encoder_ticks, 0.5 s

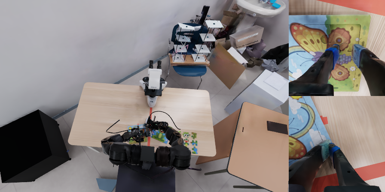R joints 37 3 -75 17 10 32 26, 296 42 16, 19 77 -61, 97 -23 1, 0. L joints -21 -31 69 86 -22 -21 53, 181 61 15, 4 -20 -98, -98 -19 0, 19. Camera -101 25 1319, 46 3 -89, 7 -100 1
2470,2086,1199,2239,2165,2412,2347,0,1808,1697,2829,3024,1795,1804,2654,19

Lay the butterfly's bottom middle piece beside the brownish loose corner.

2473,2089,1200,2246,2168,2423,2329,0,1808,1699,2830,3019,1795,1805,2655,4
